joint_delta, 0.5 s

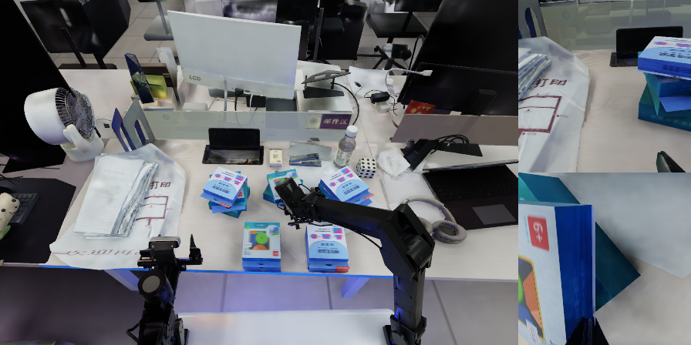R joints 41 113 76 -18 21 111, 415 -33 64, 63 8 -77, -76 -18 -63, 2. L joints 4 1 1 -6 0 5, 244 313 142, 99 5 -15, 4 -100 -7, 88. Camera -99 62 858, 63 1 -77, -1 -100 -2

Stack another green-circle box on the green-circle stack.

R505462505476511497498
